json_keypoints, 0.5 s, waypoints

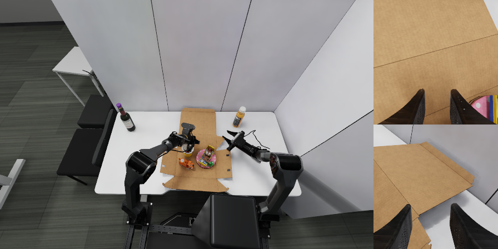R 424 -170 133, 71 65 -26, 70 -66 26, 37. L 407 37 105, 46 -38 -80, -38 -90 21, 24. Camera -83 47 1022, 55 3 -84, 3 -100 -1
{"right": {"points": [338.8, -248.5, 165.1, 403.9, -151.4, 125.9, 444.1, -189.0, 140.9]}, "left": {"points": [352.3, 82.3, 201.7, 399.1, 17.0, 109.8, 415.9, 56.7, 100.8]}}

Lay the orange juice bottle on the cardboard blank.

{"right": {"points": [367.5, -257.2, 154.8, 451.2, -168.2, 127.0, 488.5, -228.8, 139.3]}, "left": {"points": [382.8, 144.3, 212.6, 428.4, 105.5, 107.3, 435.8, 138.1, 103.8]}}
